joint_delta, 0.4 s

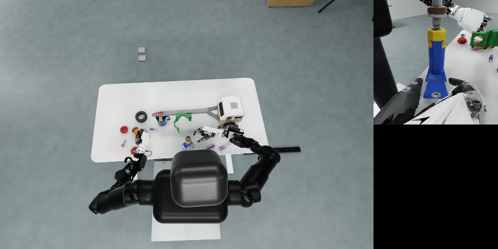R joints 51 -32 -2 68 -58 8 40, 324 -50 93, -49 84 -26, 86 51 1, 42, tips -17 114 200, -17 171 214, -29 117 165, -49 121 160, -70 124 156. L joints 15 36 -64 -113 -145 -21 4, 357 317 65, 57 51 -65, 66 -75 0, 51, tips 19 96 206, 20 175 208, 30 114 158, 51 119 153, 72 125 149. Camera 2 26 1207, 35 -1 -94, 0 -100 1

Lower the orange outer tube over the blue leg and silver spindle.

R500500500500500500500506t500501500 L516444454531539543467506t500501500i500499500m500500500
